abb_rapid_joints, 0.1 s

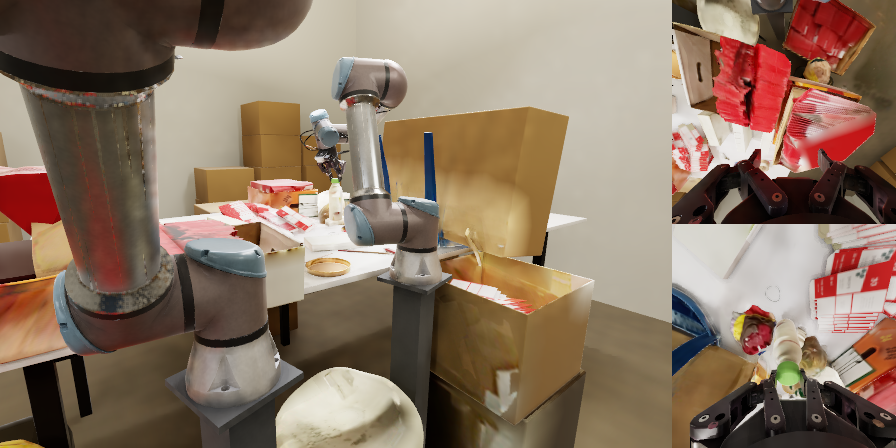R joints 57 -70 91 -134 -110 40, 609 -660 240, 12 -48 -87, 97 22 0, 39. L joints 71 -127 111 -102 -82 -14, 369 363 440, 50 -2 -87, 4 100 -1, 88. Camera -472 603 385, 63 -74 -21, -76 -65 0
T_ROB_R: MoveAbsJ [56.6,-69.6,90.8,-133.5,-109.7,40.4], vmax, fine, tool0;
T_ROB_R: g_MoveTo 39.0;
T_ROB_L: MoveAbsJ [71.1,-127.3,110.9,-102.1,-82.1,-14.2], vmax, fine, tool0;
T_ROB_L: g_MoveTo 87.6;

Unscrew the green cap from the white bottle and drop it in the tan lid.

T_ROB_R: MoveAbsJ [56.6,-69.8,90.9,-133.6,-109.6,40.2], vmax, fine, tool0;
T_ROB_R: g_MoveTo 0.9;
